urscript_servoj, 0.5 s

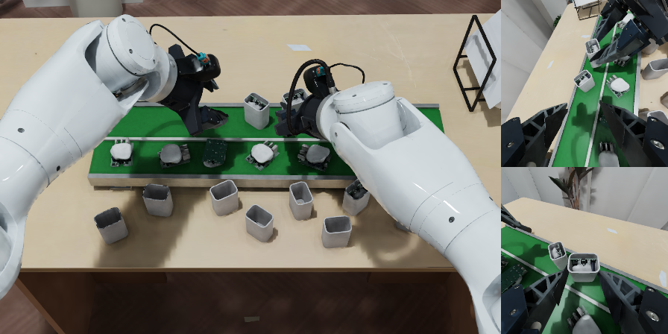R joints -40 -71 36 -62 51 39 -6, 661 -38 98, 67 33 -67, 43 -90 -1, 42. L joints 25 -65 -23 -50 -12 19 -49, 640 98 128, 40 -46 -79, -91 -29 -29, 52. Camera 3 -3 869, 57 4 -82, 4 -100 -2
servoj([-0.7061, -1.2353, 0.6255, -1.0854, 0.8933, 0.6759, -0.1070]) # right
rq_move(120) # right
servoj([0.4291, -1.1307, -0.4094, -0.8793, -0.2056, 0.3390, -0.8547]) # left
rq_move(92) # left

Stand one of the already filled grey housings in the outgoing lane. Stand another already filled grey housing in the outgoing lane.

servoj([-0.6163, -1.2909, 0.5248, -0.8739, 0.8533, 0.5765, 0.0676]) # right
rq_move(255) # right
servoj([0.3625, -1.0986, -0.3229, -0.8745, -0.1083, 0.1966, -0.9492]) # left
rq_move(90) # left
